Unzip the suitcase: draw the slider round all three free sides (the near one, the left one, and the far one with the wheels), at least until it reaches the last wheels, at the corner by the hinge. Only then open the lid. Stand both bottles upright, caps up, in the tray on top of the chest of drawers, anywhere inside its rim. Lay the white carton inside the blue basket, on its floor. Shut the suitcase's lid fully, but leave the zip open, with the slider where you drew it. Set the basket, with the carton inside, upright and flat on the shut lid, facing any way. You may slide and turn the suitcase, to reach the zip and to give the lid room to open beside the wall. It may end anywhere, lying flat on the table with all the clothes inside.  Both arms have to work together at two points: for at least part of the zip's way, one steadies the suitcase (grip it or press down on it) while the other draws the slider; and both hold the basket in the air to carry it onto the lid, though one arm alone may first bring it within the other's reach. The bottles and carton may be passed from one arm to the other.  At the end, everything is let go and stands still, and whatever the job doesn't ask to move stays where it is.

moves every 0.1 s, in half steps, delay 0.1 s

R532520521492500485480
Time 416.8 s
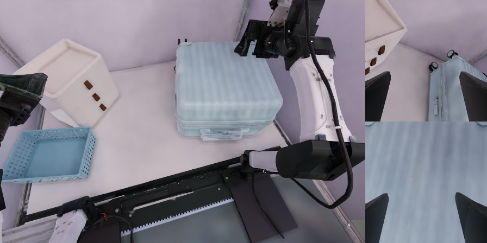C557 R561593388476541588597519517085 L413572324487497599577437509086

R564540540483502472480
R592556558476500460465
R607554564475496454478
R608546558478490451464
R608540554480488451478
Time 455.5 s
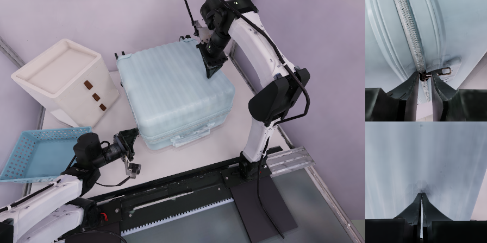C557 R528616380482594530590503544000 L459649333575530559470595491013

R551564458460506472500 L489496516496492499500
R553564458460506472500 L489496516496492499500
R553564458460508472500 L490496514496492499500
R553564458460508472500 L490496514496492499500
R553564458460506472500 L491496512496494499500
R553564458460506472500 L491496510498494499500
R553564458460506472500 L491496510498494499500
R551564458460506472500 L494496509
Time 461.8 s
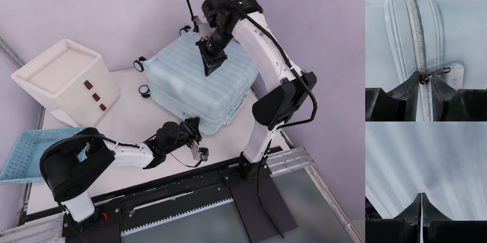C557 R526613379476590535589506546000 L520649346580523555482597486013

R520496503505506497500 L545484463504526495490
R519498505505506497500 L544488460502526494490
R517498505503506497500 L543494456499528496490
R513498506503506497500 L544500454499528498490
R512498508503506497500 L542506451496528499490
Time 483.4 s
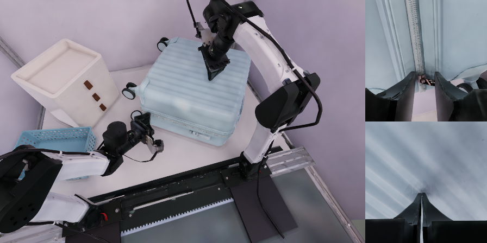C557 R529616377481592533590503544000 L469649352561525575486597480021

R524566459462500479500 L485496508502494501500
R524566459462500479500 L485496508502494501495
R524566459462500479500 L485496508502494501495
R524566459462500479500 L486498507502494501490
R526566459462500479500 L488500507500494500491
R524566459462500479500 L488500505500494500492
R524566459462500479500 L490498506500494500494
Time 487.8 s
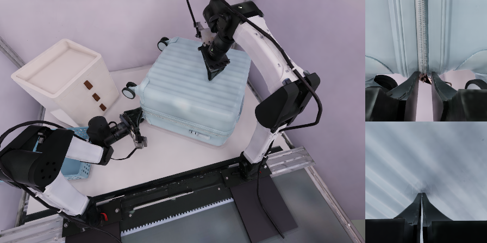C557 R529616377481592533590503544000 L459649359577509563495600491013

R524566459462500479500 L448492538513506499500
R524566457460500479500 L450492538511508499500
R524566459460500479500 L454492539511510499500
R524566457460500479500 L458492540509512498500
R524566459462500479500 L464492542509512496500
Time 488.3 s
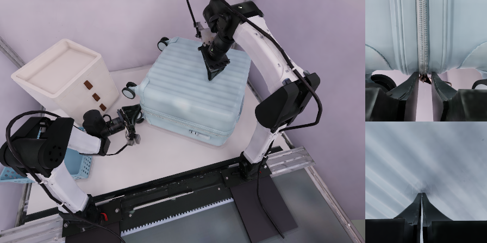C557 R529616377481592533590503544000 L457649364586505551497600495013

R523566461462500479500 L468490541507512496500
R523566461462500479500 L473490545505516495500
R524566459462500479500 L478492544504520495500
R524566459460500479500 L483490547502518494500
R524566459460500479500 L486490550500512494500
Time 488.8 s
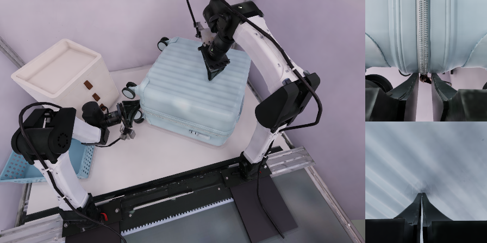C557 R529616377481592533590503544000 L457649369594501535500600498013

R524566457460500479500 L495490557497506495500
R524566459462500479500 L503492565497502495500
R524566459462500479500 L503492557497496495500
R522566456460500479500 L502492544497492497500
R523566454460500481500 L500492529495490496500
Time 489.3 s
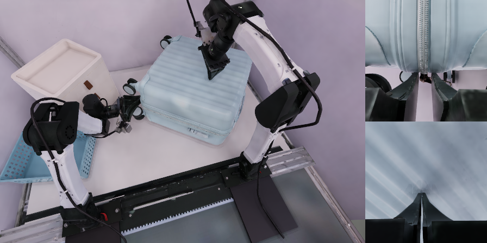C557 R529616378481592534590502544000 L457649375597499524502600499013

R523566454460500481500 L501492525497488497500
R523566454460500481500 L501492525497488497500
R523566454460500481500 L501492525497488497500
R523566454460500481500 L501492525497490497500
R523566454460500481500 L501492525499488498500
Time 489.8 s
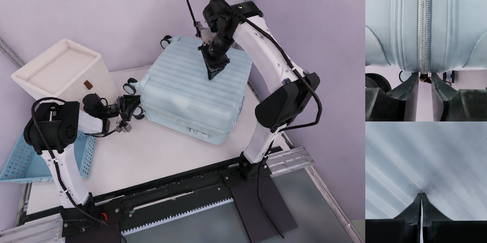C557 R529616378481592534590502544000 L457649375597498524502600498013

R516550465471500486500 L499494518498492499490
R510532478480500490500 L499494510500496500490
R506516485491500495500 L497496503501500502490
R502500494500500500500 L497498497501504502490
R501484496509500505500 L496498499
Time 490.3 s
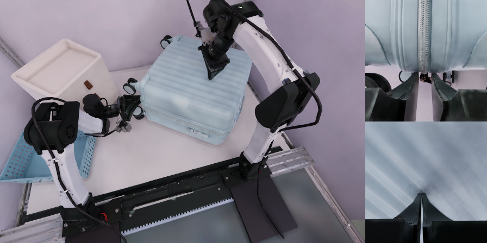C557 R529616378481592534590502544000 L457649375597498524502600498013

R501466498520500510500 L496498499
R547456509532510513500 L496496499
R594458519537518516500 L496496499
R637478531532528513500 L496496499
R650490543528528510500 L496496499
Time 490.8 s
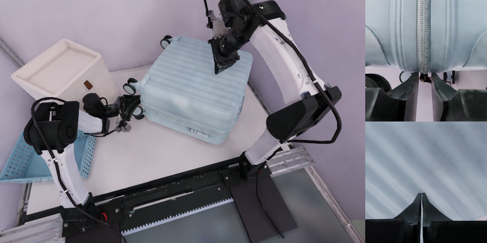C557 R538607378478583551593502537000 L457649375597499523502600499013

R637510552523524508500 L496496499
R630528556517520507500 L497498497
R622552562513516506500 L499498498
R618566567513514506500 L497498497
R600588573513506512500 L497498497
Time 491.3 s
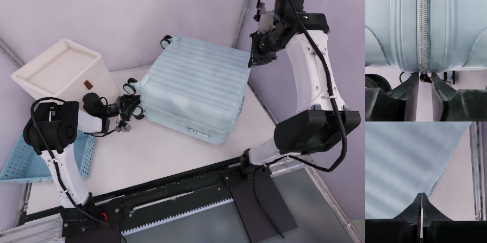C557 R570607385490574566599502512000 L457649375598499522501600499013

R586604579514502518500 L496498499
R552610583512494518500 L496498499
R523616585508490517500 L498496499
R487584569505488512500 L497498497
R465552553506488508500 L496498499
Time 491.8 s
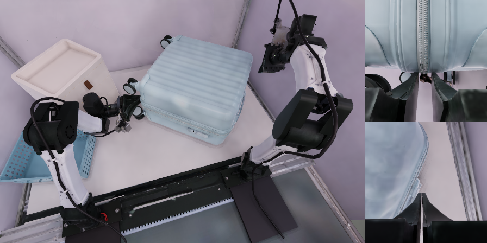C557 R586624396491570571600509505000 L457649375598499522501600499013

R455526537505490505500 L496498499
R444520530503492505500 L498496499
R397516536501478525500 L505498472498506501490
R355508546501462542500 L514498450498512501490
R363512554499466541500 L510498439497512503490
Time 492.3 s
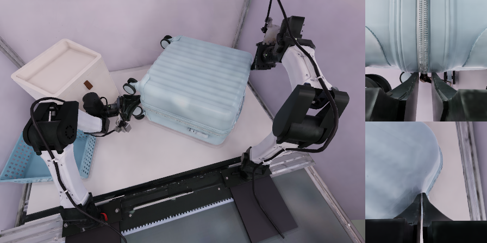C557 R579624402486566574599509511000 L457649375598499522501600499013

R360514564498466539500 L507498436499510504490
R366516551498466537500 L511498443499512502490
R379516533497468534500 L517498453500514500490
R430524512494478523500 L523496461501516498490
R472530503491488512500 L527496462501518498490
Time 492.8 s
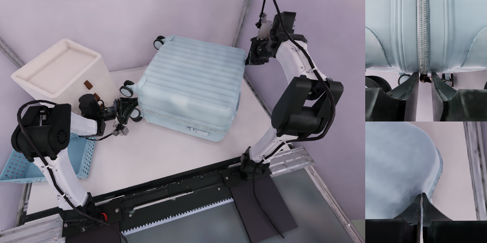C557 R575624409482564574598513512000 L454649372597502526499600498013

R510536501491496504500 L527496462501518498490
R546542498489506493500 L527496462501518498490
R547492488507506496500 L539496448501522498490
R539442478526504497500 L551496433501528498490
R518398463550500499500 L559496421501530498490
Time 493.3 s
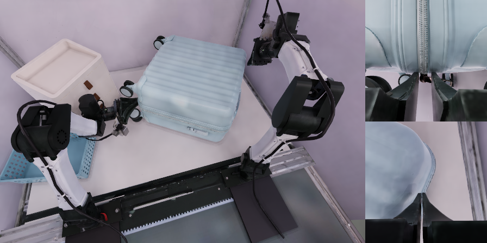C557 R579623409485564575599512510000 L454649371597502526499600498013

R497364451572494501500 L568496411501536498490
R480350451582488502500 L580496404501540498490
R476350460584486502500 L592496397501544498490
R473354470582484502500 L604496392499544498490
R472362472581482501500 L613496388499544498490
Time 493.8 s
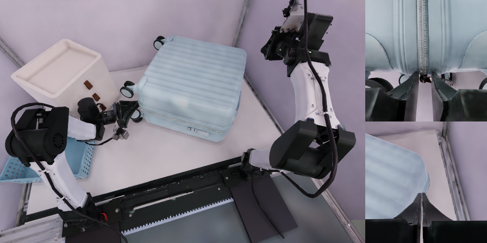C557 R580596397486525596599504513000 L455649367596503528498600498013

R475366462579482499500 L618496387501544496490
R475362454580482495500 L617496391501542498490
R475358446581484491500 L613494396501538498490
R473356439582484489500 L608494399499534498490
R474362435580484487500 L605494402499532498490
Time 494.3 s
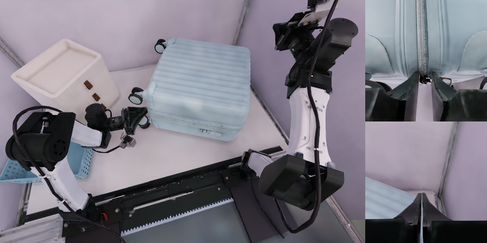C557 R577568386480476595598490519000 L466649357597504523497600499013

R477368432576484486500 L604494408499530498490
R485416457552488491500 L601494411499528498490
R491462481528490495500 L600492413500526500490
R496504505508492502500 L600492415500526500490
R504526518496494505500 L597492419500524500490
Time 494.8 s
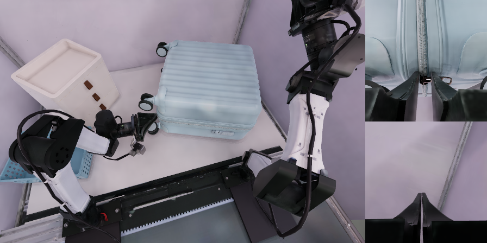C557 R573545373470442576595473516000 L477649350598505521496600499013

R509536527490496508500 L596492422501522498490
R512542530487496509500 L593492426501520498490
R514544533485496508500 L592492430501520498490
R513546535485496508500 L591490432501518498490
R513546535483498510500 L591490433501518496490
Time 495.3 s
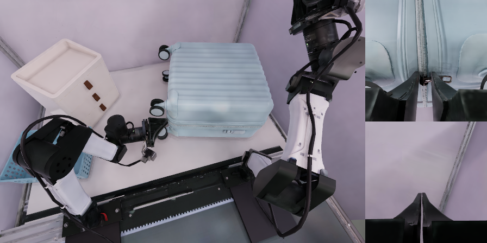C557 R572543371469439573594471516000 L488649343598506520494600499013

R515546535483498510500 L591490433499516496490
R515548537483498510500 L590488437499516496490
R517548536483498510500 L587488441499514496490
R515548535483498510500 L569488450499514496490
R517548536483498510500 L550488460501514496490
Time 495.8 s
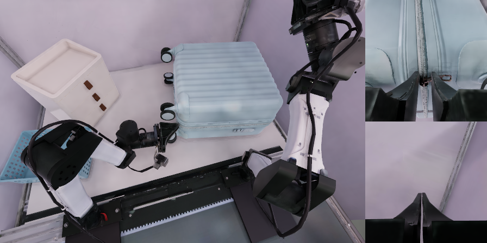C557 R571543371468439573594470516000 L499649338598507519493600499013

R515548537483498510500 L538488469499514496490
R515548537483498510500 L530488473499514496490
R515548537483498510500 L517494492499502498490
R517548536483498510500 L501500513496490499490
R517548536483498510500 L501500511496490499490
R516542533485498508500 L504500507496492499490
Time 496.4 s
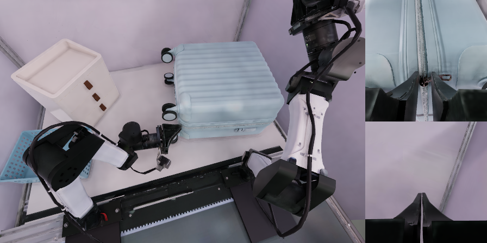C557 R572543372469440573594471517000 L501649336598507519493600499013

R511536528488498507500 L505500505496492499490
R512534526488498507500 L505500505496492499490
R510532523488498507500 L504500507496492499490
R510532525488498507500 L504500507496492499490
R512534526488498507500 L504500507496492499490
R512534526488498507500 L504500507496492499490
R512534526488498507500 L504500507496492499490
R510534525488498507500 L505500505496492499490
R510532525488498507500 L505500505496492499490
R510532525488498507500 L505500505496492499490
R512534526488498507500 L504500507496492499490
R512534526488500507500 L504500507496492499490
R512534526488498507500 L504500507496492499490
R512534526488498507500 L504500507496492499490
R513534528488500507500 L504500507496492499490
R512534526488498507500 L504500507496492499490
R512534526488498507500 L505500505496492499490
R514534526488500507500 L505500505496492499490
R512534526488498507500 L505500505496492499490
R512534526488498507500 L504500507496492499490
R511534528488498507500 L504500507496492499490
R512534526488498507500 L504500507496492499490
R512534526488498507500 L504500507496492499490
R523560554469504508500 L504500507496492499490
R535586584450510509500 L504500507496492499490
R545612610433514509500 L505500505496492499490
R552622620426518507500 L505500505496492499490
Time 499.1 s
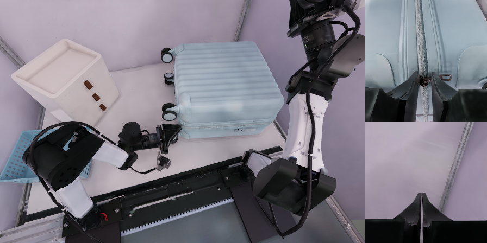C557 R574548376471446579595475517000 L501649336598507519493600499013

R550630619420520503500 L505500505496492499490
R550636615419522501500 L504500507496492499490
R552642607416522496500 L504500507496492499490
R550642599417522492500 L504500507496492499490
R551654595414520489500 L504500507497492497490
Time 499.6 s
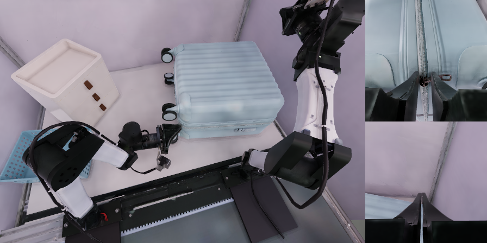C557 R582565397480484597597484517000 L501649336598507519493600499013

R548664590412518487500 L504500507496492499490
R546670583412516482500 L504500507496492499490
R544668574413514478500 L505500505496492499490
R542658565416512475500 L505500505496492499490
R541646557421508472500 L505500505496492499490
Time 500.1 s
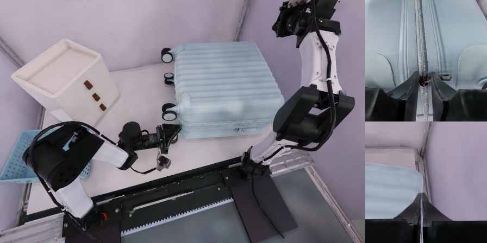C557 R592589417491532594598485514000 L501649336598507519493600499013

R539642548425506471500 L504500507496492499490
R535640540427502470500 L504500507496492499490
R521636531439500473500 L504500507497492497490
R510628523450498478500 L504500507497492497490
R489594503466496487500 L504500507497492497490
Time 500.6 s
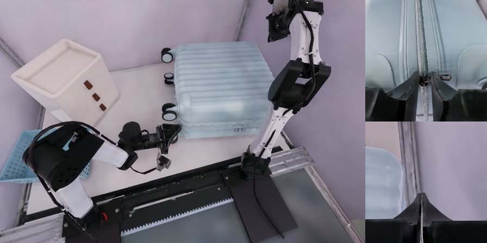C557 R599612430502566575596477517000 L501649336598507519493600499013

R476548498482496491500 L505500505496492499490
R464512496493496494500 L505500505497492497490
R457506497497496495500 L505500505496492499490
R381530486484480521500 L507498489498490499490
R311548478473466545500 L508498471500490500490
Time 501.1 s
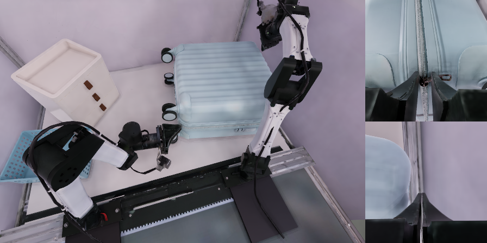C557 R596622430504574567594476522000 L501649336598507519493600499013

R313538486476470541500 L510498461500482500490
R313536495477472539500 L513498454501480498490
R324540493477472537500 L511498459501488498490
R341546490476472535500 L508498469501494496490
R363552479476476535500 L508498477
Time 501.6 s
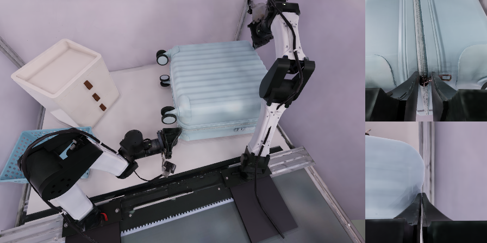C557 R586620432500575567594477525000 L502649333595509531491600499013

R374554476474476534500 L509498482
R410542488481484524500 L505500483
R447530498489492511500 L502500486499500498490
R479516509496500501500 L502500486
R513504520503508490500 L504500486
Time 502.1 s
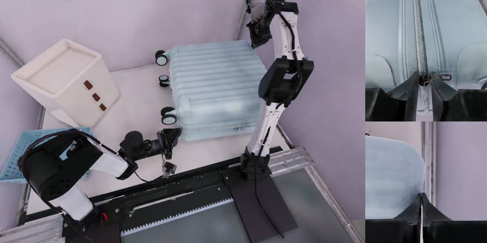C557 R585620432500575567594478525000 L502649333594509532491600499013

R511504520503506490500 L504500485
R507506519502506492500 L504500485
R502510515 L504500485
R498510516 L504500485
R496510515 L504500485
